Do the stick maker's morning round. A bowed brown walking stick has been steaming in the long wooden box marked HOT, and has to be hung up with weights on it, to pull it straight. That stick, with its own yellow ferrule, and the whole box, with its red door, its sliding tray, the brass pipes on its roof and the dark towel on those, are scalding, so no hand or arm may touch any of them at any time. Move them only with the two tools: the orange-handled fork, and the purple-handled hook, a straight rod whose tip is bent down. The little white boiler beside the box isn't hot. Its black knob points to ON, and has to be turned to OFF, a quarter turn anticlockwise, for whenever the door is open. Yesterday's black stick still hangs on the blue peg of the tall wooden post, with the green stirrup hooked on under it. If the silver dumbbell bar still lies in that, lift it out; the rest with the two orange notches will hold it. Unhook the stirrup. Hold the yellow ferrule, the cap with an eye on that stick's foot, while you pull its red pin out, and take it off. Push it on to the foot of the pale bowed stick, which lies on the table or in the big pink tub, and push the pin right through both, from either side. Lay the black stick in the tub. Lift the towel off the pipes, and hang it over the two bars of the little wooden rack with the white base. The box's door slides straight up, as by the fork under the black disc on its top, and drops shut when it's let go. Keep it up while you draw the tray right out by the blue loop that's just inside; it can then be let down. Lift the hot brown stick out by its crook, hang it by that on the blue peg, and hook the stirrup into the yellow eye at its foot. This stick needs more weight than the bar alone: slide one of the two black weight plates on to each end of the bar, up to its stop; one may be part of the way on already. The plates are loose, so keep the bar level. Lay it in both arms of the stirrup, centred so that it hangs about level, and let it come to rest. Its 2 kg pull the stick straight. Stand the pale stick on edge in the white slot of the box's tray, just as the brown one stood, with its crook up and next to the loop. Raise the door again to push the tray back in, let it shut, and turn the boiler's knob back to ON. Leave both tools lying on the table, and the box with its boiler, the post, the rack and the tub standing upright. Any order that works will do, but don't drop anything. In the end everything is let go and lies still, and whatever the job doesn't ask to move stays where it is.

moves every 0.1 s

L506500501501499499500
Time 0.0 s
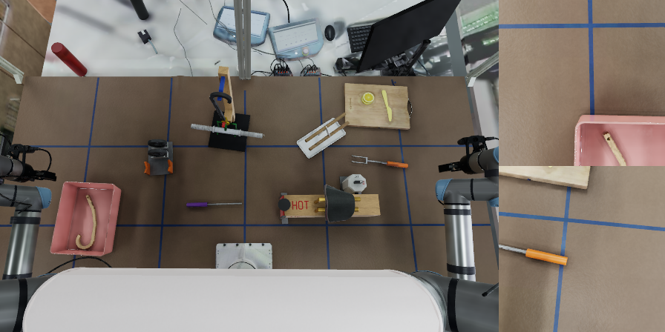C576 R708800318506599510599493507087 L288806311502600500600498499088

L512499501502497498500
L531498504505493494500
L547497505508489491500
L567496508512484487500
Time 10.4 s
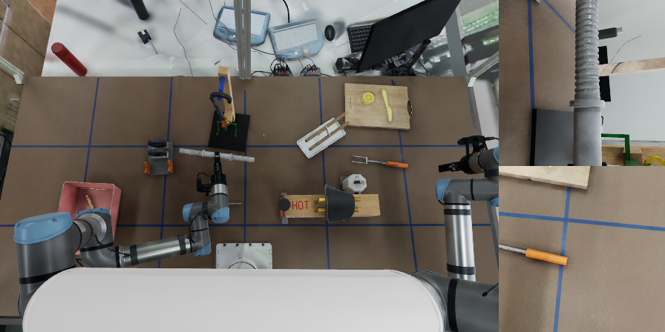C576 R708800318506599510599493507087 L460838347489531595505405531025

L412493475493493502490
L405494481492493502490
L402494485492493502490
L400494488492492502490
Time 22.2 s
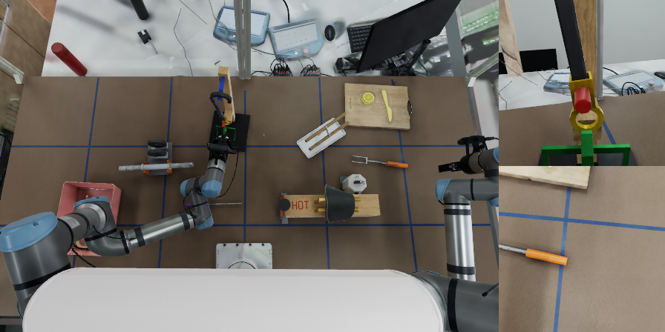C576 R708800318506599510599493507087 L472830369513538592599503485011

L489502441488496497490
L484503442475491495490
L480505444463487493490
L477506447454484491490
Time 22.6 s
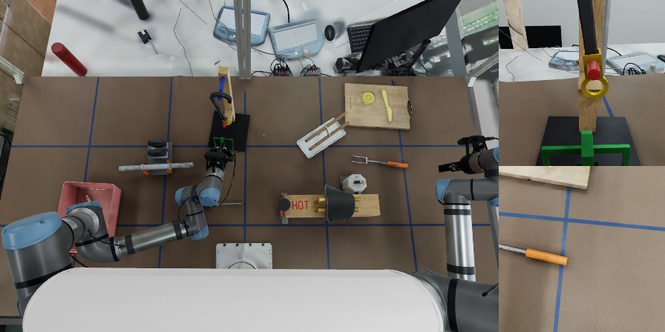C576 R708800318506599510599493507087 L469831356510553584599498490011

L474506450448481490490
L472505451445480489490
L472504451443479489490
L473503451442479489490
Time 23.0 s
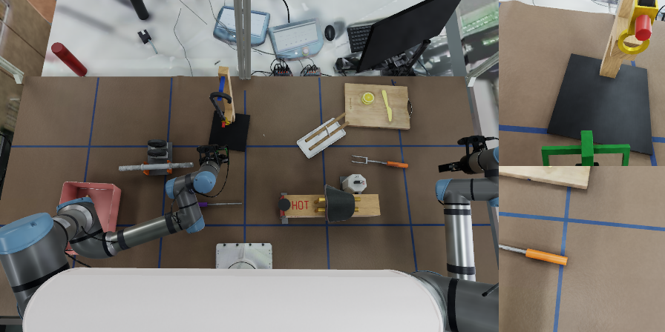C576 R708800318506599510599493507087 L462833345504584554599490509011

L475501451442479489490
L477500452442479488490
L478499453442479488490
L479507457446481489490
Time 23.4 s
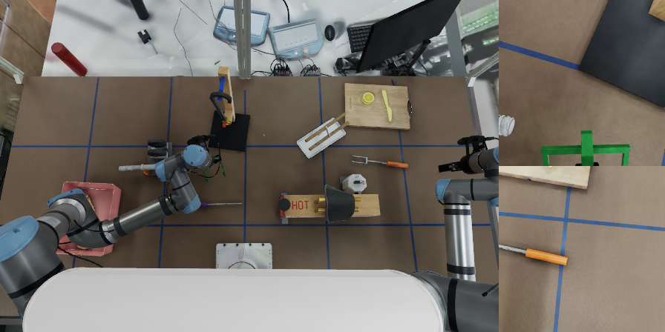C576 R708800318506599510599493507087 L455834333506599509595491530011

L482514461450482490490
L487531471462486492490
L491546479472490494490
L496555488483494496490
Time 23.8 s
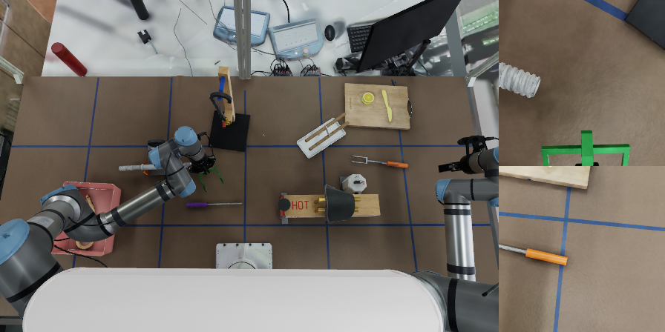C576 R708800318506599510599493507087 L451841325514596476590498544010

L498561493490497498490
L500553496495498499490
L501544496
L502529497
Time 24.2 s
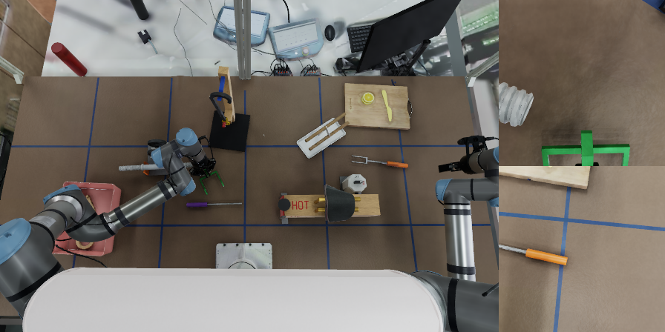C576 R708800318506599510599493507087 L450854324515594470589500546010

L502517498
L502509499500500499520
L502504499500500499520
L502502499500500499520
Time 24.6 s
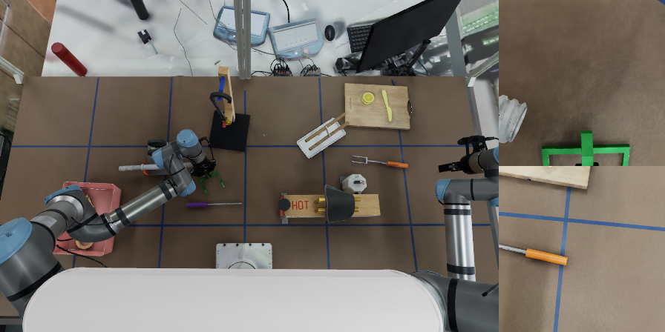C576 R708800318506599510599493507087 L451857324516594470589500546012

L502501499500500500520
L501501499500500500517
hold
hold
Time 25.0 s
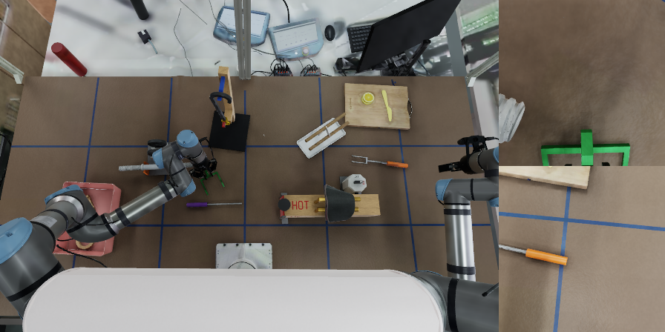C576 R708800318506599510599493507087 L451857324516594470589500546030

hold
hold
hold
hold
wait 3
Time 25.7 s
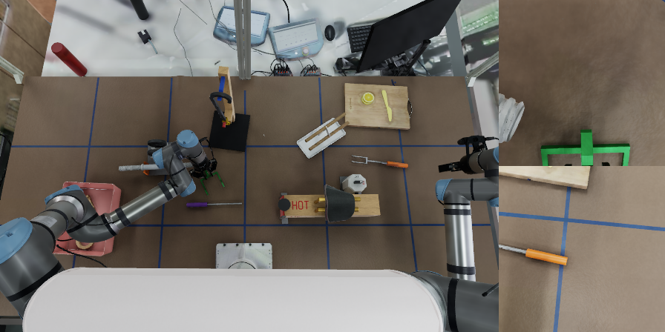C576 R708800318506599510599493507087 L451857324516594470589500546030

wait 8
L500494500
L500488500
L500470500
L499455499
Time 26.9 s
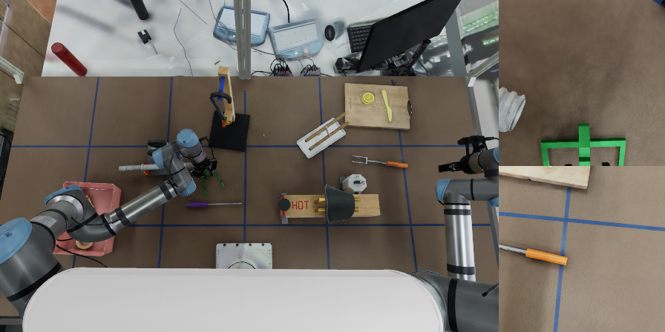C576 R708800318506599510599493507087 L451854324516594470589499546030

L497446496502505499500
L495442493504510498500
L492454486510522494500
L490466479514532492500
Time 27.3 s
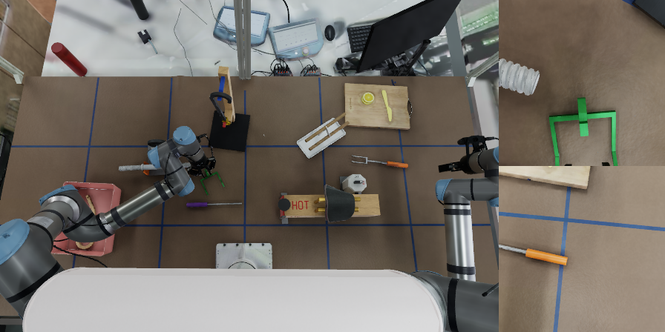C576 R708800318506599510599493507087 L451841323516595473592496538030

L487483474519540489500
L487497470522546488500
L487506468523549487506
L487511467524551486506
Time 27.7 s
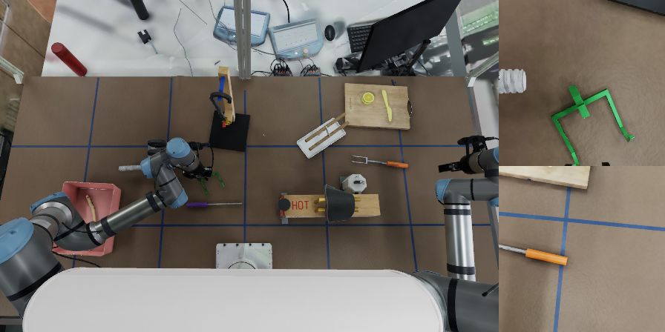C576 R708800318506599510599493507087 L448838317517597482599484507030

L487513466525552486508
L487514465525552486508
L487514465525552486506
L487514465525552486500
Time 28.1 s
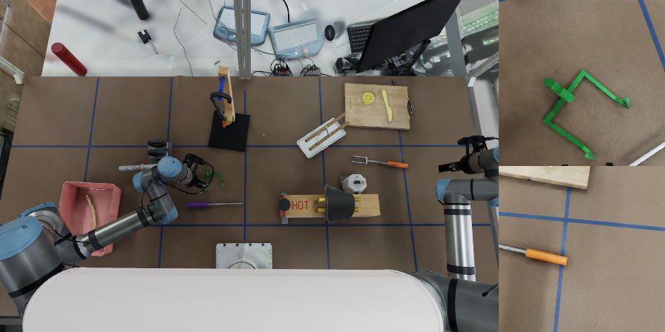C576 R708800318506599510599493507087 L444842309524597494586476455038

L487514465525553486500
L487514465525553486500
L487514465525553485500
L487514465525553485500
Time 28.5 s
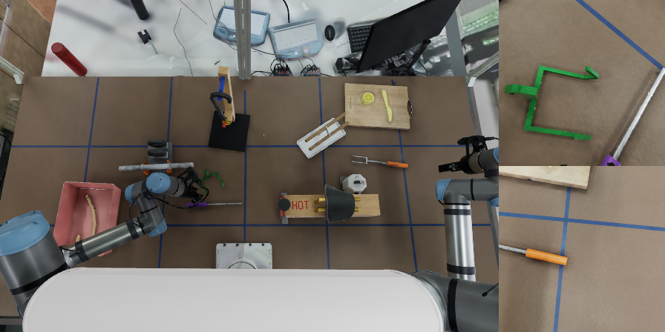C576 R708800318506599510599493507087 L442845300535593501555480419039

L487514466524550486505
L486515467523548487505
L488512472519539489506
L490510478515532492506
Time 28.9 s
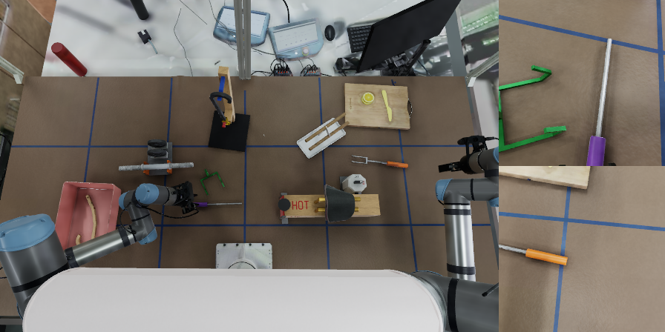C576 R708800318506599510599493507087 L439848293547588502517493402043

L492507485510521495500
L495505490506513497500
L496504494503507498500
L497503496501503499500
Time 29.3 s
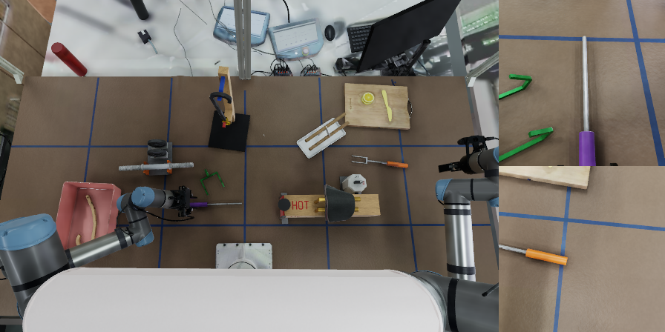C576 R708800318506599510599493507087 L438849291550586501503500400045

L498503498
L498503498
L498502498
L499502499
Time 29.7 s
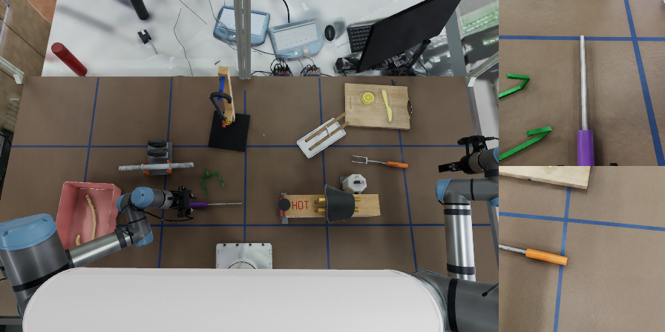C576 R708800318506599510599493507087 L437849290551586501502500400045

hold
hold
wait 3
L503504500
L506510500
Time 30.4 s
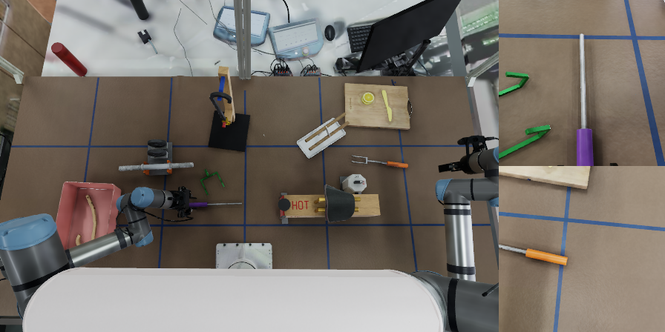C576 R708800318506599510599493507087 L437850290550586501502500400045

L513520501
L518529501
L520531501
L519531501
